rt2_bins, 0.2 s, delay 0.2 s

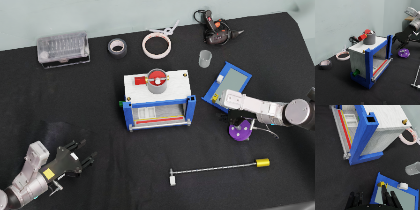R 509 -181 95, 47 58 -67, 88 -37 29, 36. L 438 204 115, 56 -77 -31, -81 -59 0, 35. Camera 88 58 1110, 41 -6 -91, -14 -99 0

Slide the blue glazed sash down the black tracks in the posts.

0 138 120 127 132 134 121 124 128 128 128 128 128 128 123
